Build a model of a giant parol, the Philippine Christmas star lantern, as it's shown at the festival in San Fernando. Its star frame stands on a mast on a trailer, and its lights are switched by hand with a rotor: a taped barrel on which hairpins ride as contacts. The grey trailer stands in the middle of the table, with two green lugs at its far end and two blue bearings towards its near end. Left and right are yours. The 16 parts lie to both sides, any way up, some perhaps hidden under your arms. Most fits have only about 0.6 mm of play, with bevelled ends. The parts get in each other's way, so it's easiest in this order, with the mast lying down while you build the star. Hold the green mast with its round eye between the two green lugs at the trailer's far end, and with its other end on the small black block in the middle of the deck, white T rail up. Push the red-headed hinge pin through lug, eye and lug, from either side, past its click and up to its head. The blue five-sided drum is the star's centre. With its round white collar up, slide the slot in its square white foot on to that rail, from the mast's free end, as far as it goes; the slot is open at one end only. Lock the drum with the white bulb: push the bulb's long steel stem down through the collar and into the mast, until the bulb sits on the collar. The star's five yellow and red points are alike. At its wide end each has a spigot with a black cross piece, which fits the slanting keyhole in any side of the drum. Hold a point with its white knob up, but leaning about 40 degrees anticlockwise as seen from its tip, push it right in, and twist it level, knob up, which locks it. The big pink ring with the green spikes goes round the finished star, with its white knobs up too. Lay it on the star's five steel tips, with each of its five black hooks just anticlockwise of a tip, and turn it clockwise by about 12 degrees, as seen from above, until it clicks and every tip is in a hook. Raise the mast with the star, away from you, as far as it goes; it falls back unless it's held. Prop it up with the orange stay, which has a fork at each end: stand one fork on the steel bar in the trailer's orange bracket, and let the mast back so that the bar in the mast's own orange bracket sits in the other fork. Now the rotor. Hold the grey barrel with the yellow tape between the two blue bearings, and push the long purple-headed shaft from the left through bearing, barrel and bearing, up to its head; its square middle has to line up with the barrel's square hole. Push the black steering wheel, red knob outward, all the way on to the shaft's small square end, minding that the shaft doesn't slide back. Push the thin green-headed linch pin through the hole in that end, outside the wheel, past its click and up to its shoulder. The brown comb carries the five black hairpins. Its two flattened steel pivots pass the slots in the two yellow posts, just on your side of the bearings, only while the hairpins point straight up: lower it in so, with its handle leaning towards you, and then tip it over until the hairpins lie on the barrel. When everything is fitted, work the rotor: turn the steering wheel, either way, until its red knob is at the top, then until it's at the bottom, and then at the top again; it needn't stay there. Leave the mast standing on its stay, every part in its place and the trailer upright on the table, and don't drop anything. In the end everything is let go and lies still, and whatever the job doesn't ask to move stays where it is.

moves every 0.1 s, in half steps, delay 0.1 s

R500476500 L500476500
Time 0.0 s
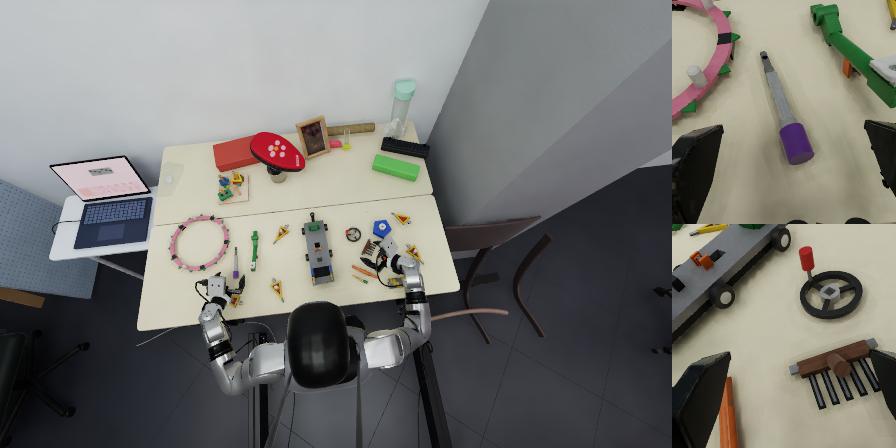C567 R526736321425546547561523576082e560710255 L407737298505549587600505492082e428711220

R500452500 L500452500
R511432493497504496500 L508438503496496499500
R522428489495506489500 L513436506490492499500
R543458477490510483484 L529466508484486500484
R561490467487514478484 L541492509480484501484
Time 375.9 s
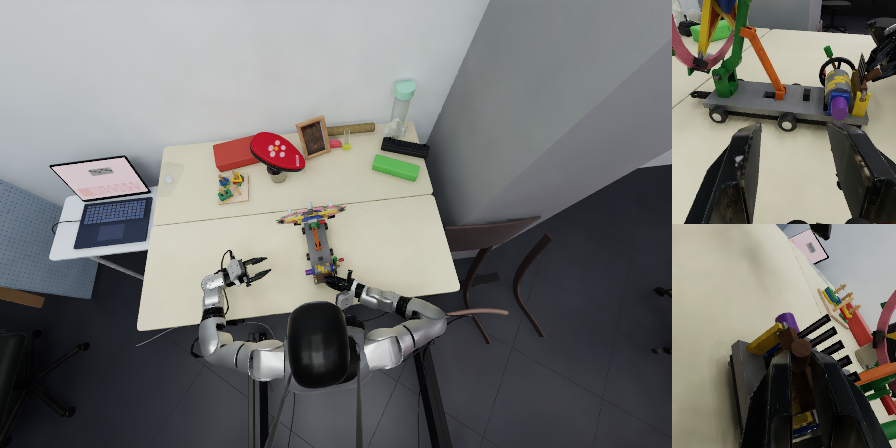C567 R489729293407515533511426566011e566699260 L445717303589515542543499410038e419699242

R500508500
R500504498
hold
hold
hold
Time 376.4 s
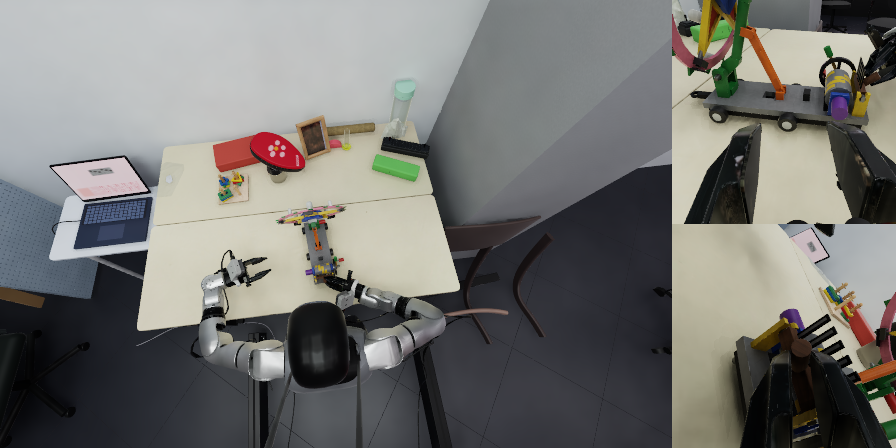C567 R489730293407515533511426566011e566700260 L445717303589515542543499410038e419699242

hold
R500500500484500496490
R500498502471500492490
R499496504459500489490
R499496504457500491490
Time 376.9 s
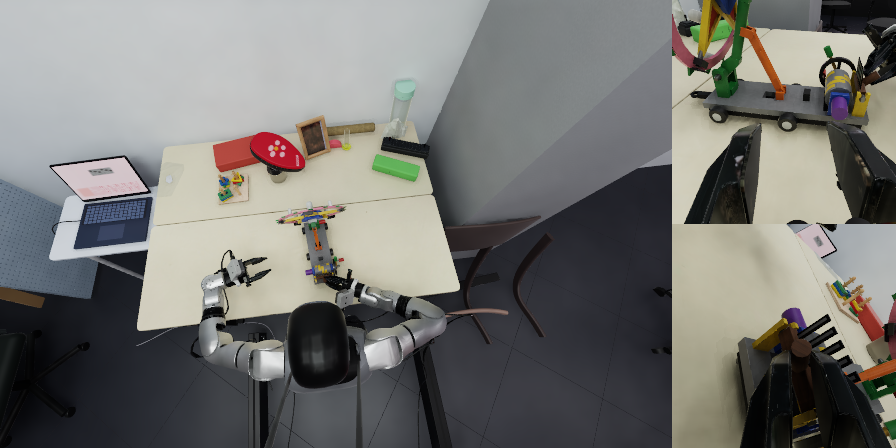C567 R489730293407520531509432573011e566698261 L445717303589515542543499410038e419699242

R499498504457500491490
R499498504457502491490
R499498504457502491490
R499498504457500491490
R499498506459500491490
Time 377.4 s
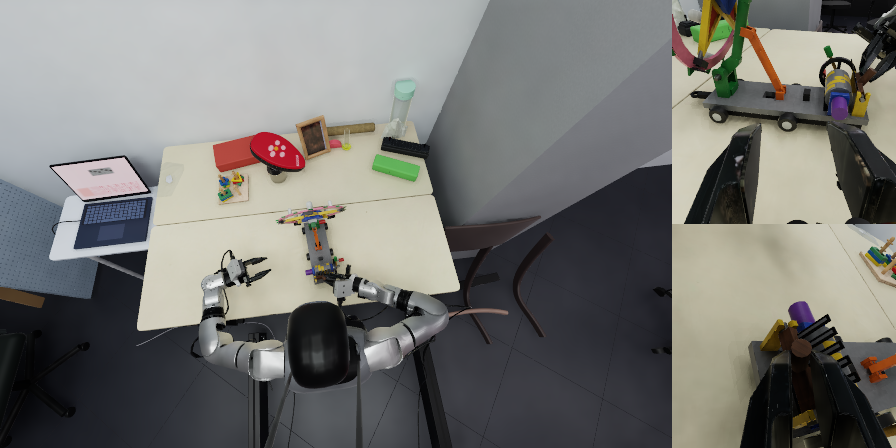C567 R488729294409536523506457590011e566694265 L445717303589515542543499410038e419699242

R499498506459500491490
R501498506457502491490
R501498506457500491490
R499500506457500491490
R499500508457500491490
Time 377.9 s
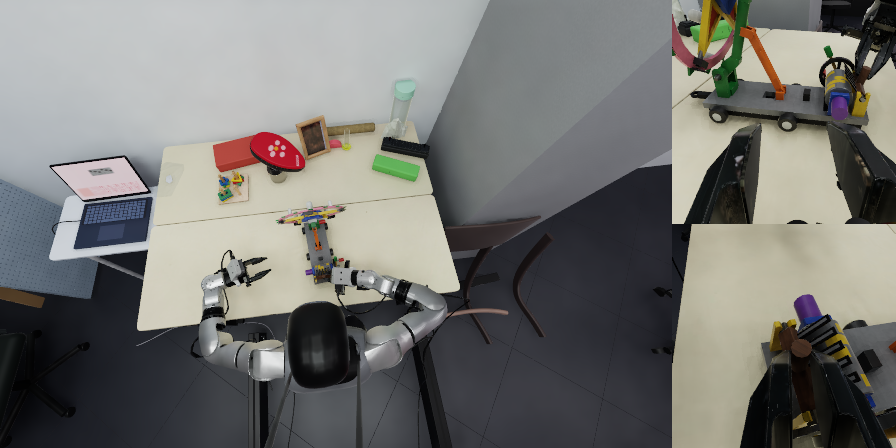C567 R488729295412547510504486599011e565691269 L445717303589515542543499410038e419699242

R501500506471502492490
R502500502484502496490
hold
hold
hold
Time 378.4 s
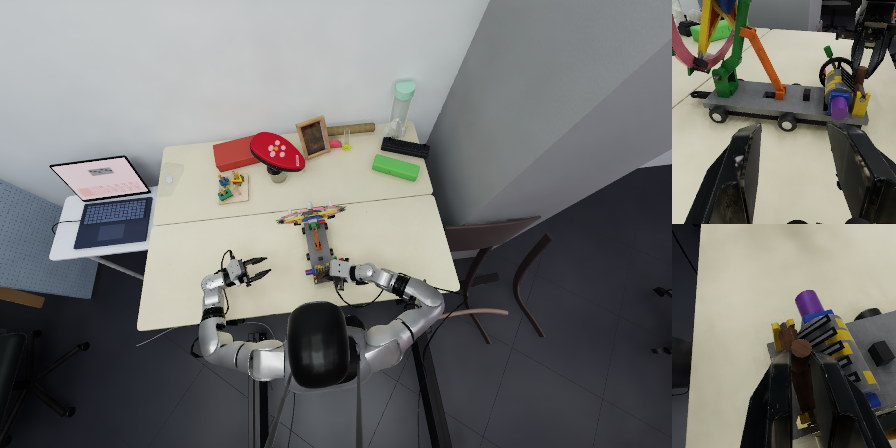C567 R488729296414551503504500600011e563690272 L445717303589515542543499410038e419699242

R502498502498500500514
R502498502500500500511
R500498502500500500508
R499496506
R499496504
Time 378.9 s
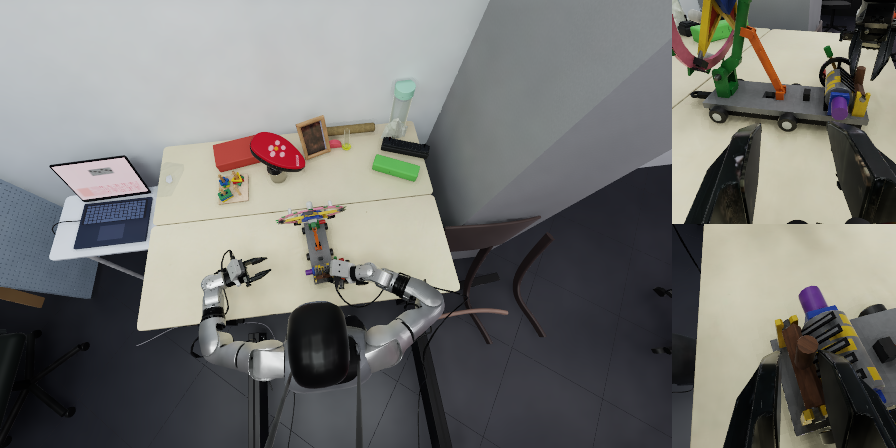C567 R488730296414552502504502600021e563690272 L445717303589515542543499410038e419699242

R498496504
R498496502
R498496502
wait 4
R514492500
R528482500
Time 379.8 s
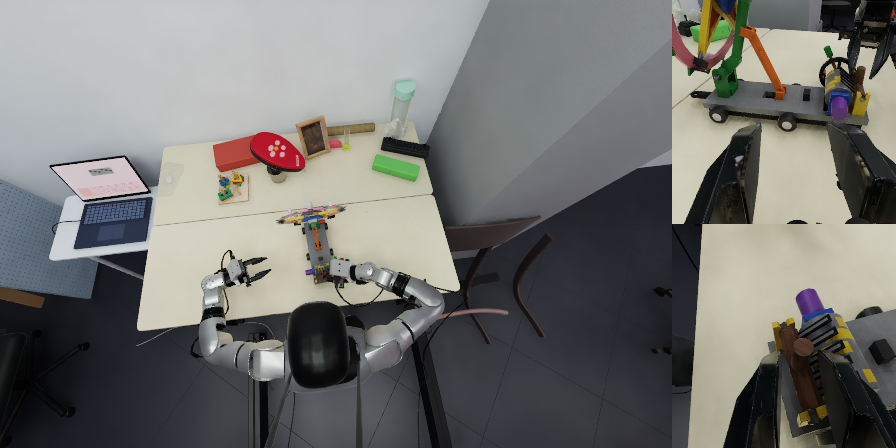C567 R488729296414551503504502600021e563689271 L445717303589515542543499410038e419699242

R544476500506498501500
R552474501514496498500
R555484511527494493507
R554496523537492491507
R548514534542488489508
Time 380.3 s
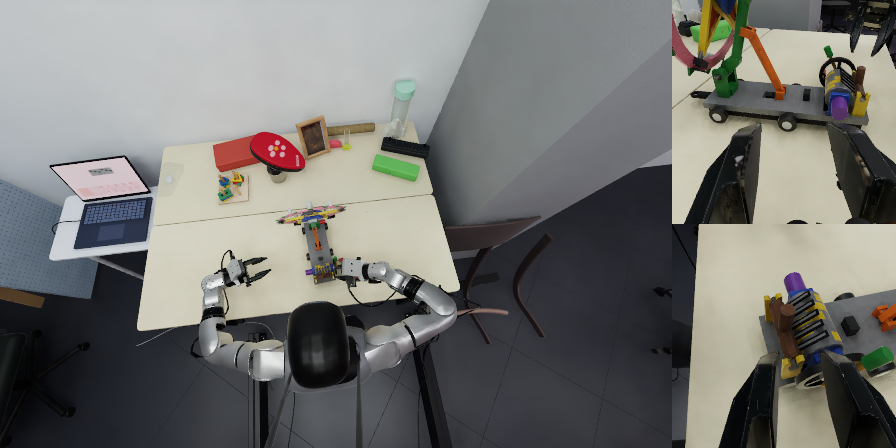C567 R499725298415553507503491600026e568683266 L445717303589515542543499410038e419699242

R547524544540488487505
R532520532527492491500
R525526527523492493500
R521528525519490492500
R521530527519490492500
